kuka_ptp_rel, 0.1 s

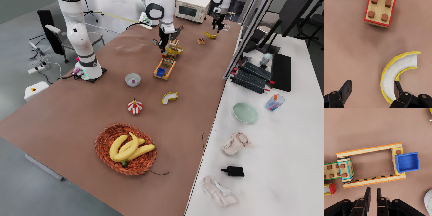R joints 47 7 -14 -121 4 127 34, 460 -214 202, 0 -1 -100, -4 -100 1, 14. L joints 2 43 -4 -80 3 124 127, 733 532 112, 1 -2 -100, -79 61 -2, 75. Camera 851 -1151 851, -20 55 -81, 90 43 7

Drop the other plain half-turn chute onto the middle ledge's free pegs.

R: GRIP(13.8)
L: PTP_REL {A1 0.46, A2 0.21, A3 -0.06, A4 0.20, A5 0.22, A6 0.01, A7 1.76}
L: GRIP(75.1)
